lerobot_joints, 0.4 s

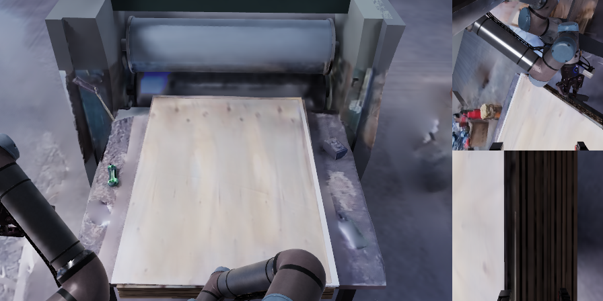R joints 152 -69 119 0 139 134, 266 28 83, 87 3 -50, -50 1 -87, 41. L joints 141 -95 60 -12 -130 44, 169 473 618, 19 -80 -57, -31 50 -81, 60. Camera -556 20 1494, 75 -1 -66, 0 -100 1
{"right_j1.pos": 152.3, "right_j2.pos": -69.5, "right_j3.pos": 119.1, "right_j4.pos": 0.3, "right_j5.pos": 139.0, "right_j6.pos": 133.8, "right_grip.pos": 46, "left_j1.pos": 141.1, "left_j2.pos": -95.3, "left_j3.pos": 59.5, "left_j4.pos": -12.1, "left_j5.pos": -130.4, "left_j6.pos": 44.2, "left_grip.pos": 69}

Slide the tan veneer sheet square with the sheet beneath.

{"right_j1.pos": 157.5, "right_j2.pos": -75.4, "right_j3.pos": 115.8, "right_j4.pos": 14.2, "right_j5.pos": 142.2, "right_j6.pos": 140.1, "right_grip.pos": 46, "left_j1.pos": 141.1, "left_j2.pos": -95.3, "left_j3.pos": 59.5, "left_j4.pos": -12.1, "left_j5.pos": -130.4, "left_j6.pos": 44.2, "left_grip.pos": 68}
